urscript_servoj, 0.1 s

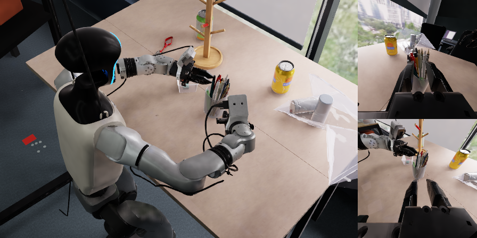R joints -62 -80 55 13 73 7 51, 348 -147 169, 44 80 -40, 87 -49 -1, 18. L joints -53 35 -34 26 -54 9 -28, 413 23 132, 60 -80 -9, -78 -60 16, 23. Camera -222 -687 1069, 37 52 -77, 81 -58 0
servoj([-1.0884, -1.4021, 0.9678, 0.2344, 1.2737, 0.1255, 0.8915]) # right
rq_move(198) # right
servoj([-0.9200, 0.6133, -0.5980, 0.4586, -0.9480, 0.1562, -0.4860]) # left
rq_move(182) # left

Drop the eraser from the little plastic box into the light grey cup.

servoj([-1.0510, 0.7105, -0.6635, 0.4157, -0.9210, 0.3099, -0.5511]) # left
rq_move(169) # left
